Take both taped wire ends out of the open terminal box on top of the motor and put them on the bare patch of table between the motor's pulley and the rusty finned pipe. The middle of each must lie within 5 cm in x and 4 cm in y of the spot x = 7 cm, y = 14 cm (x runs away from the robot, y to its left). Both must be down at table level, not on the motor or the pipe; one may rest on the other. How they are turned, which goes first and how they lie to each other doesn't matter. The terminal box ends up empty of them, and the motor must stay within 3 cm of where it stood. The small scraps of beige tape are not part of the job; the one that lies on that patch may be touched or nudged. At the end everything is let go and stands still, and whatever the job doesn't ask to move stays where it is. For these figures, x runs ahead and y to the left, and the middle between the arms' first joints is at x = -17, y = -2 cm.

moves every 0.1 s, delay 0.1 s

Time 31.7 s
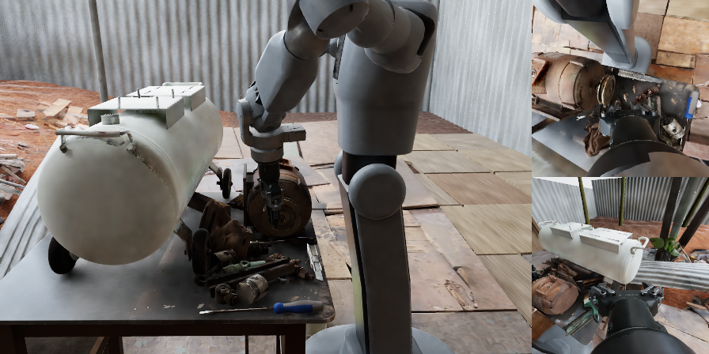C517 R488557683426558467459499591102e630523687 L506617529508598520530516406028e526488446

hold
hold
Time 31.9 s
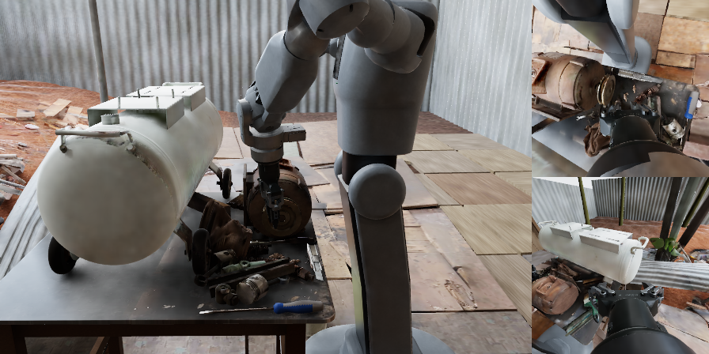C517 R488557683426558467459499591102e630523687 L506617529508598520530516406028e526488446

hold
hold
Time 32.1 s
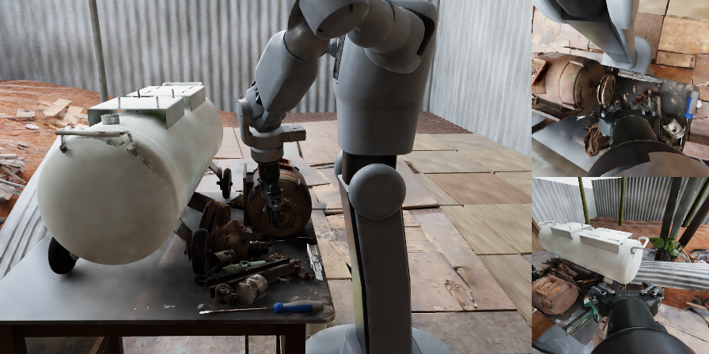C517 R488557683426558467459499591102e630523687 L506617529508598520530516406028e526488446

done
